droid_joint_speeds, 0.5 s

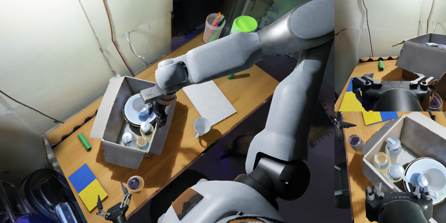R joints -116 -49 74 115 80 -41 -30, 389 -106 235, 4 30 -95, 98 -20 -1, 71. L joints 136 -79 -36 -135 -11 -7 3, 294 211 150, 95 -16 -27, -16 -99 2, 102. Camera 147 11 963, 30 -25 -92, -63 -77 0

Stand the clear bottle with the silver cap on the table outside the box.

[0.08, -0.37, -0.11, -0.08, 0.42, 0.05, 0.23, 0.31, 0.00, 0.00, 0.00, 0.00, 0.00, 0.00, 0.00, 0.00]
